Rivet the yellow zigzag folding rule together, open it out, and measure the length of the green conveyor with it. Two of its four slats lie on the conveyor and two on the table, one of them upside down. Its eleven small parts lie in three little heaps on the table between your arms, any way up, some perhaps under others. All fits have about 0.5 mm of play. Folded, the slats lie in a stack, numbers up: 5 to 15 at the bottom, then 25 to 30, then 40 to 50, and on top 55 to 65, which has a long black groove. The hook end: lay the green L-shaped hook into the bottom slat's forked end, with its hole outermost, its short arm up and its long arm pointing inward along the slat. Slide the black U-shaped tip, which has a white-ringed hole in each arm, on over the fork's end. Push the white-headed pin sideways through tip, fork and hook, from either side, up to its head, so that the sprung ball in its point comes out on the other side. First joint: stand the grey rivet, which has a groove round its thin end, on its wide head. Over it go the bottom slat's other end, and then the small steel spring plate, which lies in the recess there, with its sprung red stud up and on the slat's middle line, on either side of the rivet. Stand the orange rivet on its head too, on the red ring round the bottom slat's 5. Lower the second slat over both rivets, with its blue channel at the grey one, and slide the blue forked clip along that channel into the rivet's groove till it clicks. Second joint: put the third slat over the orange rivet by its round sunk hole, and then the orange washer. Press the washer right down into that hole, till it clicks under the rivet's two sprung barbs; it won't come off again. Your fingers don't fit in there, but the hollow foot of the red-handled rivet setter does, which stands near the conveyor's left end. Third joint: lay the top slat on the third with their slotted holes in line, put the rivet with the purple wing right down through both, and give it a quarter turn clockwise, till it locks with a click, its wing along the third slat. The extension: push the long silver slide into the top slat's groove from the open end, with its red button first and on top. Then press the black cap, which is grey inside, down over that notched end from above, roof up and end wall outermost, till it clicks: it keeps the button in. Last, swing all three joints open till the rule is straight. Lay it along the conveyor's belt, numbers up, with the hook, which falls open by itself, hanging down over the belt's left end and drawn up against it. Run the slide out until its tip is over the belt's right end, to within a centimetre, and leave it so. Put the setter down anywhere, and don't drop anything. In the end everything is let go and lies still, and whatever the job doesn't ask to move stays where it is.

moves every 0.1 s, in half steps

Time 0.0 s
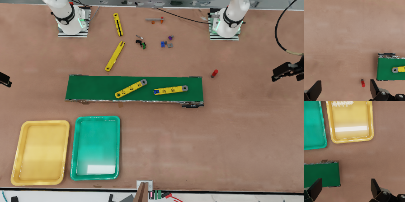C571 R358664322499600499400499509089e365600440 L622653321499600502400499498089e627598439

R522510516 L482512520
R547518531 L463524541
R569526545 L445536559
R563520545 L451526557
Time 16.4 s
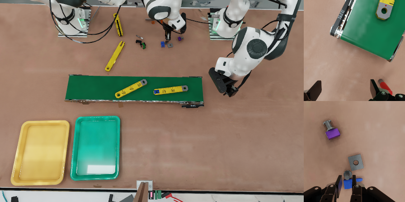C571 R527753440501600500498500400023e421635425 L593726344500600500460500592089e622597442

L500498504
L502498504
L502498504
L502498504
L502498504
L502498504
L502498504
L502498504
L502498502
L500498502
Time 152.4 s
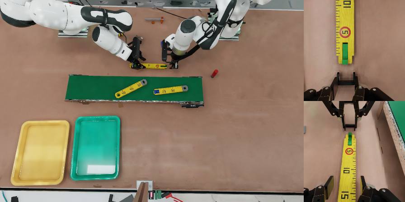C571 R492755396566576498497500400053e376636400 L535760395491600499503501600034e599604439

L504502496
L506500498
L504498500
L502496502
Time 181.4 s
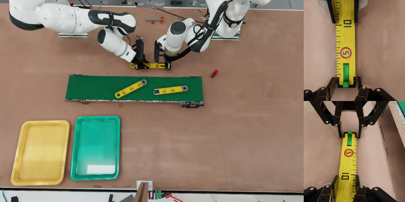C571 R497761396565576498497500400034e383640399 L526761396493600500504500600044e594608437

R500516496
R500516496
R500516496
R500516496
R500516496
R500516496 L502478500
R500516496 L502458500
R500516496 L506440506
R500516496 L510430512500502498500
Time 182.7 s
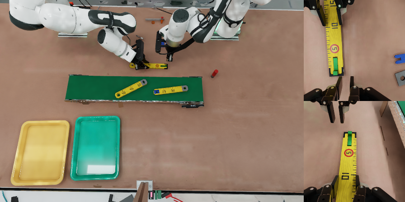C571 R497761396565576498497500400034e383640399 L528751404494600500510500600019e602601446

R500516496 L528490596494518490500
R500516496 L526490596494518490500
R500516496 L519490572494512492500
R500516496 L509488572492514492500
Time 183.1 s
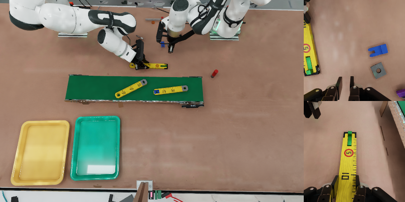C571 R497761396565576498497500400034e383640399 L532750418497600500520501598019e605598452

R500516496 L499486574492516490500
R500516496 L493488572492516490500
R500516496 L473486572492516490500
R500516496 L457488571492518490500
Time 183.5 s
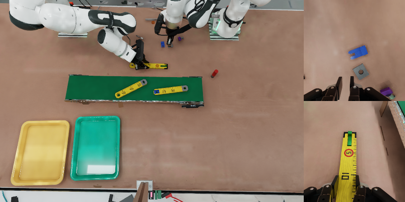C571 R497761396565576498497500400034e383640399 L531750428500600499528501596019e606597456

R500516496 L455488555492514490500
R500516496 L435488547494514490500
R500516496 L417490538494514492500
R500516496 L409494534494514492500
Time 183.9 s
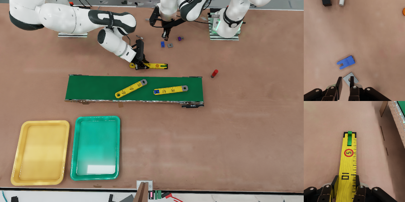C571 R497761396565576498497500400034e383640399 L525746438504600496537503593019e605597458

R500516496 L397504532496512490500
R500516496 L389514530496512490500
R500516496 L380520526498512490500
R500516496 L398524518498508490500
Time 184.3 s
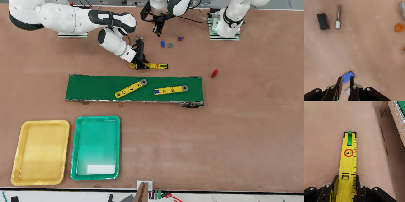C571 R497761396565576498497500400034e383640399 L513744444506600495545502589019e599600457

R500516496 L398526516498508490500
R500516496 L394524516496508490500
R500516496 L386522518494510490500
R500516496 L398520516494508492500
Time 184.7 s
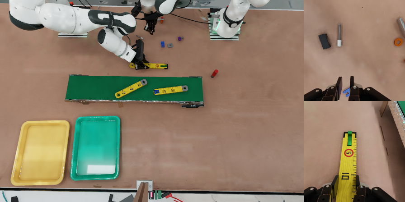C571 R497761396565576498497500400034e383640399 L502744447509599494550500587019e591604455

R500516496 L404528514494506492500
R500516496 L414536510494504494500
R500516496 L420538505494504494500
R500516496 L428538503494504494500
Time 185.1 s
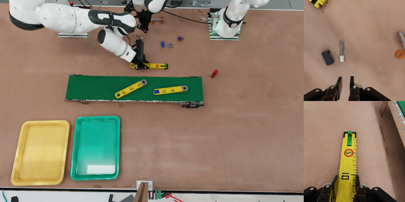C571 R497761396565576498497499400034e383640399 L493745450510599494554499584019e584608453

R500516496 L444544497494502494500
R500516496 L458546493494500496500
R500516496 L470548489494498496500
R500516496 L476546488494498496500
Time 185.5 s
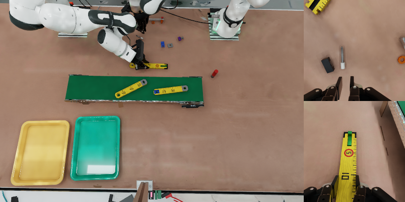C571 R497761396565576498497499400034e383640399 L490747451511599495555498583019e580611452

R500516496 L476542486492498498500
R500516496 L474540484492498498500
R500516496 L474542484492498500500
R500516496 L474538484492496500500
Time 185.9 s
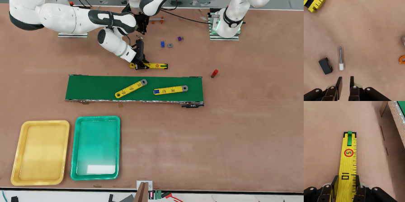C571 R497761396565576498497499400034e383640399 L491750451513599495555497583019e579613452

R500516496 L472536485492496500500
R500516496 L470532485492496502500
R500516496 L470530487492496502500
R500516496 L470528487492496502500
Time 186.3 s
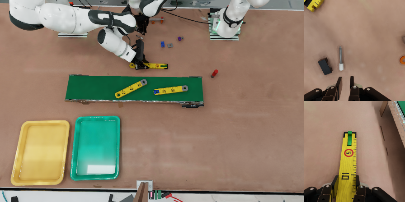C571 R497761396565576498497499400034e383640399 L491751451513599494555497583019e578613451

R500516496 L470528487492498502500
R500516496 L474526490494498500500
R500516496 L480522496
R500516496 L488516498
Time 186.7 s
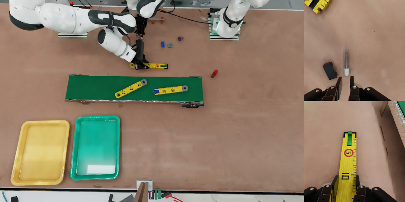C571 R497761396565576498497499400034e383640399 L487754449512599492554500584019e575616451

R500516496 L496506498
R500516496 L502496498
R500516496 L506490498
R500516496 L508490498
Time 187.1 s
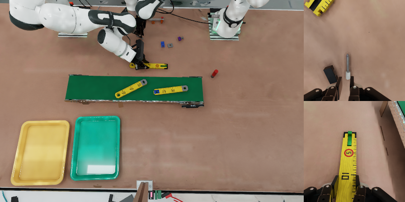C571 R497761396565576498497499400034e383640399 L486755449512599492554500584019e574617451

R500516496 L508490500
R500516496 L508490500
R500516496 L510490500
R500516496 L510490500
R500516496 L510492500
R500516496 L508494500
R500516496 L508496502
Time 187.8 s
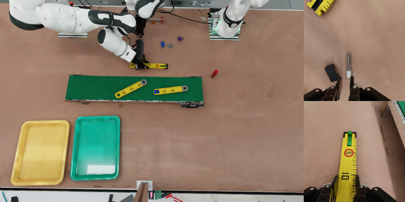C571 R497761396565576498497499400034e383640399 L486754449513599491554500584019e574617451

R500516496 L508500502
R500516496 L508502502
R500516496 L506502502
R500516496
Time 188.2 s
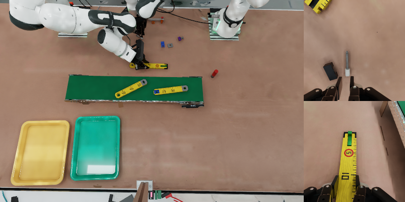C571 R497761396565576498497499400034e383640399 L487754449513599491554500584019e575616451

R500516496
R500516496
R500516496
R500516496
R500516496 L498508502
R500516496 L498514500
R500516496 L498516500
R500516496 L498522500
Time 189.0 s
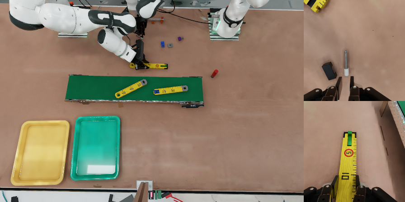C571 R497761396565576498497499400034e383640399 L488755449513599491554500584019e575616451

R500516496 L496526498
R500516496 L496528496
R500516496 L494526496
R500516496 L492522494
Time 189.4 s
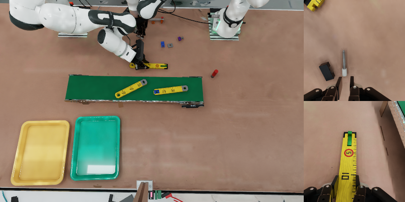C571 R497761396565576498497499400034e383640399 L489756450513599492554500584019e575616451

R500516496 L490520494
R500516496 L488520494
R500516496 L488520494
R500516496 L488520494
R500516496 L490518494
R500516496 L490516496
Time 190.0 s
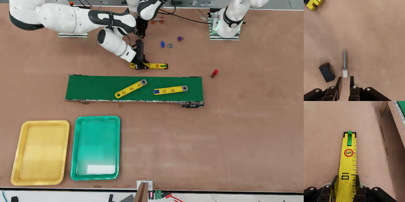C571 R497761396565576498497499400034e383640399 L489758449513599492555500584019e574617451

R500516496 L490510498
R500516496 L490502498
R500516496 L490498498
R500516496 L492496500
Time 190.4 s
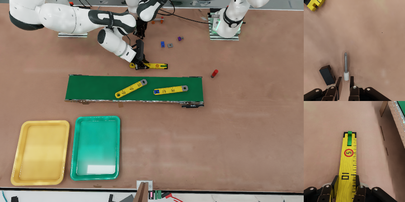C571 R497761396565576498497499400034e383640399 L488759449512599492554500584019e573618450

R500516496 L498496500
R500516496
R500516496 L504500502
R500516496 L504500502
R500516496 L504500502
R500516496 L504498502
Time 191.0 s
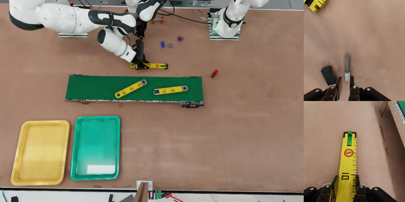C571 R497761396565576498497499400034e383640399 L487759449512599492554500584019e573618450

R500516496
R500516496
R500516496
R500516496
R500516496 L500504502
R500516496 L502510500
R500516496 L502514500
R500516496 L502518500
